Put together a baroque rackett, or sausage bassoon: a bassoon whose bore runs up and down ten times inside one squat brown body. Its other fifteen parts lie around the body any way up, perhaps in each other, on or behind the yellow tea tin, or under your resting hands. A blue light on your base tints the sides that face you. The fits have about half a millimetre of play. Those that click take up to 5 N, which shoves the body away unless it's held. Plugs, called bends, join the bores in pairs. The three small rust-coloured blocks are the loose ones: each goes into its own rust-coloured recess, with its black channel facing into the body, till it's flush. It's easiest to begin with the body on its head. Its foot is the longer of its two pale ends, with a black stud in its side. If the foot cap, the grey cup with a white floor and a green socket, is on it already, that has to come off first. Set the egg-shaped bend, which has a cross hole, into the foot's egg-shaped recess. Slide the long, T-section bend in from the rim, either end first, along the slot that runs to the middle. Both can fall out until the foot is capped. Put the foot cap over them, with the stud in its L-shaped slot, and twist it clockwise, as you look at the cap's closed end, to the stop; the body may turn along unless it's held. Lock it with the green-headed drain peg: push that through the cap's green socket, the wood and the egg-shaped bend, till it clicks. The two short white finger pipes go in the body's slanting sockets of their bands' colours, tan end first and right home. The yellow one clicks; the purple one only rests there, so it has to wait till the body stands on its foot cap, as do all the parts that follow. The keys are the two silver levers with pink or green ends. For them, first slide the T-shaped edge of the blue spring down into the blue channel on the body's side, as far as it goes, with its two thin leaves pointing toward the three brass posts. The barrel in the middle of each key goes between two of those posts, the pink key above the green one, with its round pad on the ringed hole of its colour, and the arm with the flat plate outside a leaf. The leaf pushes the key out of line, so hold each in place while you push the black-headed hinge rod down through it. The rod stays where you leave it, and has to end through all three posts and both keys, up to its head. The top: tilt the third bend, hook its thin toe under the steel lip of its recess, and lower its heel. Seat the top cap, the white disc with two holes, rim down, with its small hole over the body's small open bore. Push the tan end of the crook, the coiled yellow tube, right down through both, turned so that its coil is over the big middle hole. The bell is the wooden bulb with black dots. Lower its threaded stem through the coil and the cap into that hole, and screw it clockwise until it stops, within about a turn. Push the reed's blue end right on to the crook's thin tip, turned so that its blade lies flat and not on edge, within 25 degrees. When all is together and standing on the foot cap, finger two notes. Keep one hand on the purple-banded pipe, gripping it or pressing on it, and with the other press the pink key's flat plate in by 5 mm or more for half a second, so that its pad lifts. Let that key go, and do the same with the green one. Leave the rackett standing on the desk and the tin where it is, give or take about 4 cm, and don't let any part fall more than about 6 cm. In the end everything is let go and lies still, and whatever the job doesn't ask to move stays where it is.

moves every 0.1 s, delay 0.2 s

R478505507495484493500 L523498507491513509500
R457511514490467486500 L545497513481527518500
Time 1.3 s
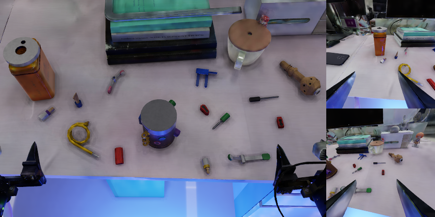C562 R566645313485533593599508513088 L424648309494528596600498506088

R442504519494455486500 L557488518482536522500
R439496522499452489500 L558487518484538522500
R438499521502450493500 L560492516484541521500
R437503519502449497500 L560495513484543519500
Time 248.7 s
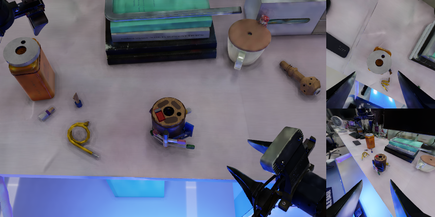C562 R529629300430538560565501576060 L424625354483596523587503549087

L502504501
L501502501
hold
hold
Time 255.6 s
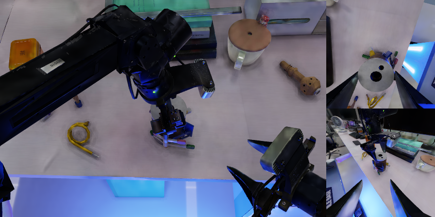C562 R529629300430538560565501576060 L501644329525597509522503403074

L499502500
L499502500
hold
hold
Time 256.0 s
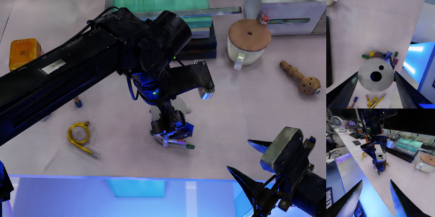C562 R529629300430538560565501576060 L501645329525596509522503403074

hold
hold
L499502500
L499502501
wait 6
L500501500499500500514
L500501500500500500510
L500500500500500500505
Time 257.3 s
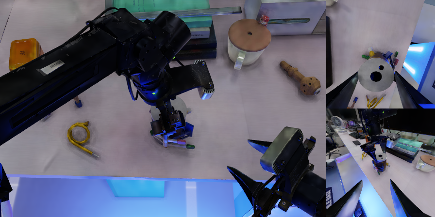C562 R529629300430538560565501576060 L501645329525596509522503403076

L501497500
L501497500
L501497500
L499493499
L497488499
L496485498
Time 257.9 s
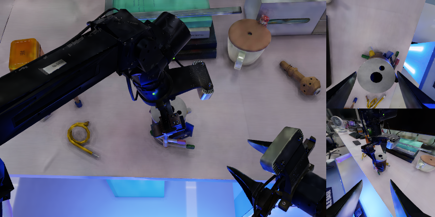C562 R529629300430538560565501576060 L501646329525597508522503403084

L495484498
L496489499
L498495499
hold
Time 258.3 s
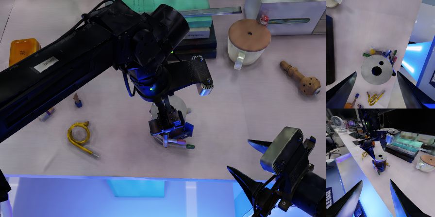C562 R529629300430538560565501576060 L500641328525596509522503403084

hold
hold
L484495495500502500500
L468492490501504500500
L457503487509492499500
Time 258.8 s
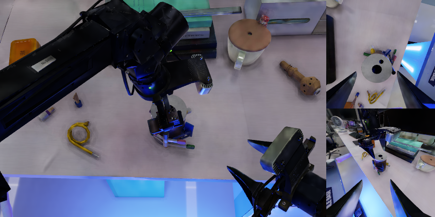C562 R529629300430538560565501576060 L499640328525597508522503402084

L455517486515480499500
L459522491521467496494
L461519499524459492494
L463516501524457487492
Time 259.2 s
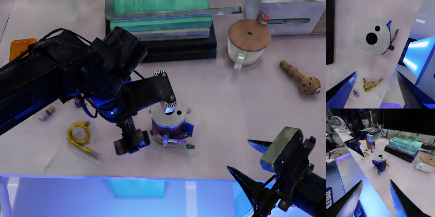C562 R529629300430538560565501576060 L481643320521595522534514407082

L462515501524456484495
L463514499524457480494
L462513499524458477500
L462512499524460473495
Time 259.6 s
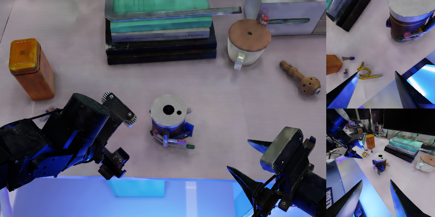C562 R529629300430538560565501576060 L465652315512582557577529443073

L462511498524462471500
L478503501516476480500
L493495505509489490500
L501494505504496496500
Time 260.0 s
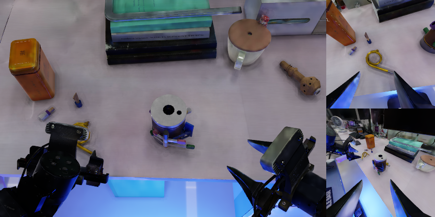C562 R529629300430538560565501576060 L451660311500561579599513490068

L499498502502498499500
L498500501
L498499501
L498500501
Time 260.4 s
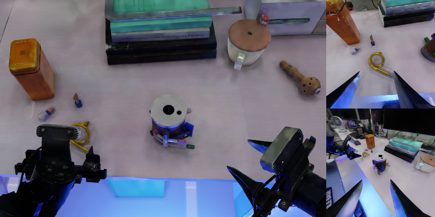C562 R529629300430538560565501576060 L451658312500558582600507495068

hold
hold
hold
hold
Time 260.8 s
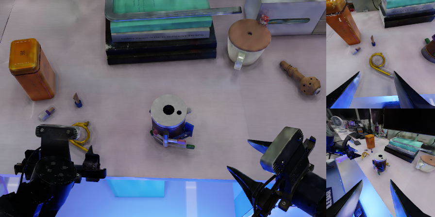C562 R529629300430538560565501576060 L451658313499557582600507496068

L500507510
L500513520
L503515525
L505513526502502500500
L505509521502502500500
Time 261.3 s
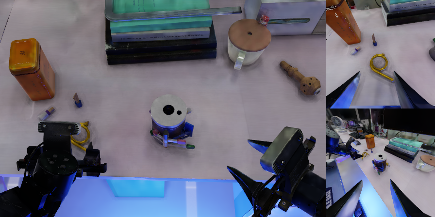C562 R529629300430538560565501576060 L450663317497558581600508498068

L505504518502502499500
L504502512
L504500507
L504499503501502499494
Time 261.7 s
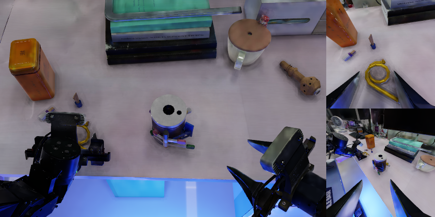C562 R529629300430538560565501576060 L450667324496557582600509498068

L503499502501502499494
L503499501500502500487
L502500500500502500487
L502501500499501500487
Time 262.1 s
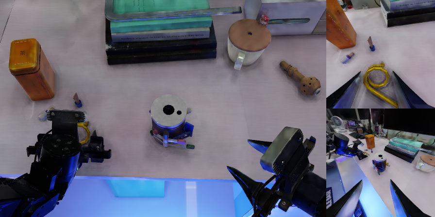C562 R529629300430538560565501576060 L451667325497556583600508498060

L502500500500501500487
L501500500500501500487
L500500500500500500494
L501500500500500500494
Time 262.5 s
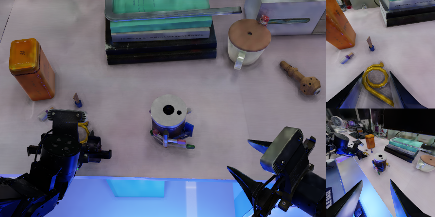C562 R529629300430538560565501576060 L451667325498556582600508497050

L501500500500500500494
L500500500500500500504
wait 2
L502487500
L503473500
L510463500494508506500
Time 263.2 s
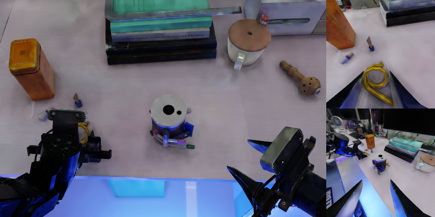C562 R529629300430538560565501576060 L451666325498557582600508497050

L515463498488517512500
L523464494482528517500
L526465492479535520500
L529462492478539518500
